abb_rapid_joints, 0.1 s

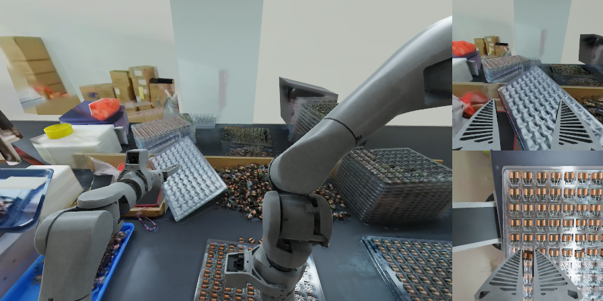R joints 41 -24 -127 -142 129 -46 -40, 60 -69 52, 0 0 -100, 99 -11 0, 19. L joints 83 2 -7 -146 -3 63 -5, 447 268 203, 94 0 -34, 0 -100 0, 119. Base. Camera -119 25 600, 87 0 -50, 0 -100 1
T_ROB_R: MoveAbsJ [41.2,-23.6,-126.9,-142.2,128.9,-45.9,-39.5], vmax, fine, tool0;
T_ROB_R: g_MoveTo 18.6;
T_ROB_L: MoveAbsJ [82.7,1.9,-7.0,-146.1,-2.5,63.4,-5.0], vmax, fine, tool0;
T_ROB_L: g_MoveTo 118.7;
Set_base [0.0,0.0,0.0];

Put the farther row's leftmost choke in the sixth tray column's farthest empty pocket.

T_ROB_R: MoveAbsJ [40.9,-23.5,-126.9,-141.9,128.5,-45.9,-39.5], vmax, fine, tool0;
T_ROB_R: g_MoveTo 14.0;
Set_base [-0.2,0.0,0.0];
